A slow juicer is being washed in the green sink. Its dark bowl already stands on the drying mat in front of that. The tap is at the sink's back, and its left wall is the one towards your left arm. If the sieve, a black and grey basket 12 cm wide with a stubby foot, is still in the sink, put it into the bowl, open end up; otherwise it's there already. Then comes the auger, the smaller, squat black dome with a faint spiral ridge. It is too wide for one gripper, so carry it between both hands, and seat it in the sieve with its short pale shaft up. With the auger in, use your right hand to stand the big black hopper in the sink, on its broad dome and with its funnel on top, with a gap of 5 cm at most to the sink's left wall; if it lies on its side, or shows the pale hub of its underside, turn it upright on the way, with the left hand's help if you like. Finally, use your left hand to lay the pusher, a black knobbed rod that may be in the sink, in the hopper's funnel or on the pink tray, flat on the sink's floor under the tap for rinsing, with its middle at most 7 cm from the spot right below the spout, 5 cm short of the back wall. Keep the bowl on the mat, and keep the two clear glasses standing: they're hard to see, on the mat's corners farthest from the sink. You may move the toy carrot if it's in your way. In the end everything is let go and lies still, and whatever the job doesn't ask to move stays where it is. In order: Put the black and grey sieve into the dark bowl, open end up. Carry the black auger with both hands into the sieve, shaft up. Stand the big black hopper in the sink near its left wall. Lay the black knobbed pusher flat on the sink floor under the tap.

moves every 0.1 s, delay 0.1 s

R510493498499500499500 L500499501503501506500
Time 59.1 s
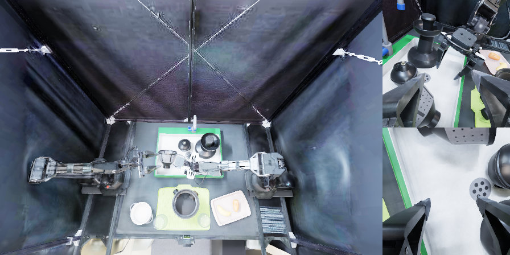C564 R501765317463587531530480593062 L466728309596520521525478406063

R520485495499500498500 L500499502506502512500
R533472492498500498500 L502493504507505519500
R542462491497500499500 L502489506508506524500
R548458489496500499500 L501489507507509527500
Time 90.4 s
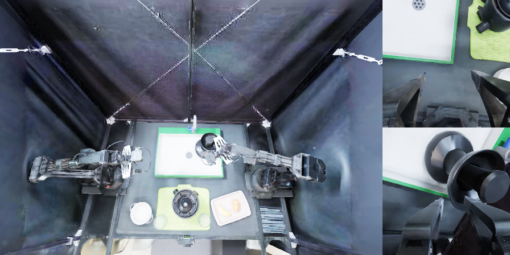C564 R543735333478591535460459582027 L445722300550586506515497401062

R500524507
R500522505
R502514504
R504509502
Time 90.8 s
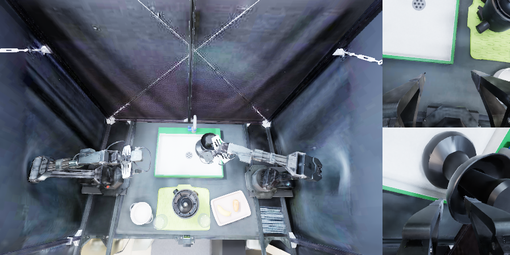C564 R542743337478591534461459583027 L445722300550586506515497401062

R505506501
R505505500
R504505500
R504504500
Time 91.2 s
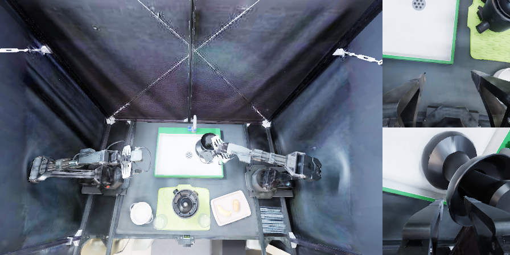C564 R542743337478591534461459583027 L445722300550586506515497401062

R503503499
R502501500
R502500500
R501500500
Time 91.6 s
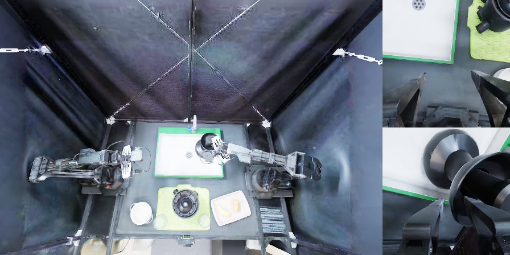C564 R542744337479592534461460583027 L445722300550586506515497401062

hold
hold
R500499500500500500473
R500499499500500500473
R500499500500500500487
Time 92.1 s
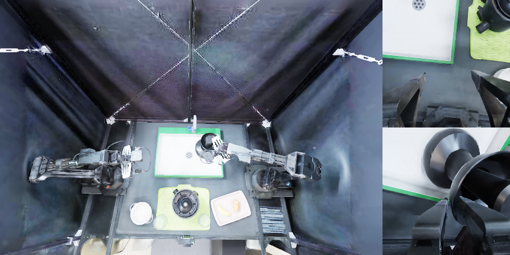C564 R543745337479592534461460583014 L445722300550586506515497401062

R499499500500500500495
R499499500500501500495
R499499500500500500495
hold
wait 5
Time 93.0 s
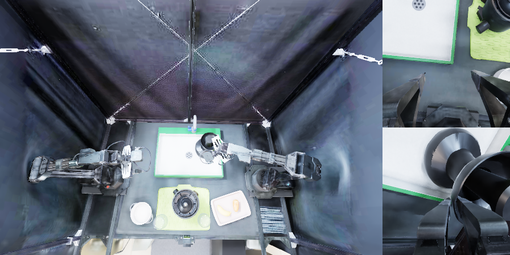C564 R543745337479592534460460583007 L445722300550586506515497401062

R494489496
R490478492
R477473484500498501495
R467475477500496501495
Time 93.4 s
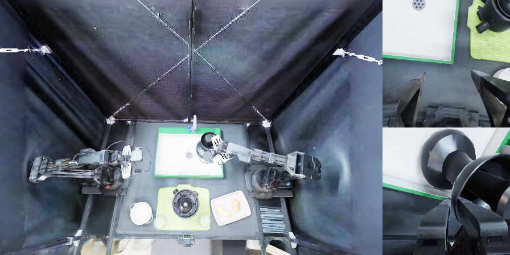C564 R541741336481592534461461583006 L445722300550586506515497401062

R454479473501494501495
R446484471501493500495
R439489482501494500495
R437491493500495499495
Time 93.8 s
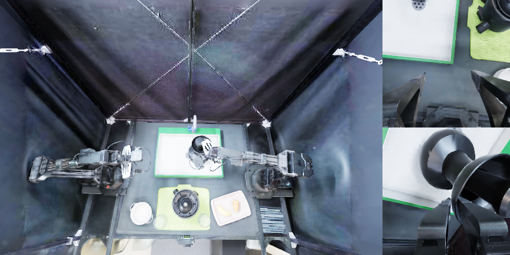C564 R526735327479592532455462581006 L445722300550586506515497401062

R437493507500495500495
R438495514500495500495
R440495519501495502495
R443495522501495503495
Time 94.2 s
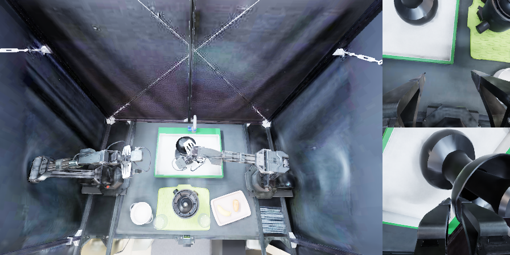C564 R503735328480593530449463578006 L445722300550586506515497401062

R455493521501496504495
R465491516501497504495
R481490510501498504495
R492489505501499503495
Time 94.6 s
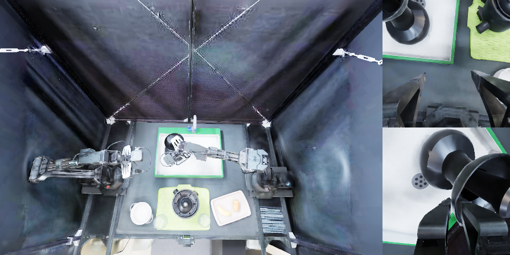C564 R488737333477593530445463575006 L445722300550586506515498401062

R498489502
R499488502
R498489502500500503495
R499488503501500503495
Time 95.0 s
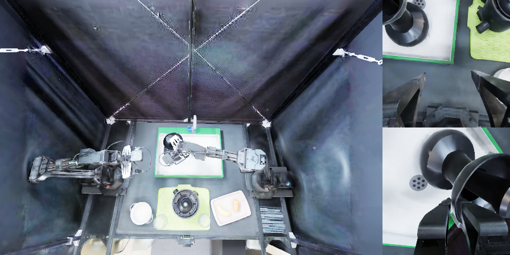C564 R487737334477593530445462575006 L445722300550586506515498401062

R499490503
R500491502
R500492501
R500492501
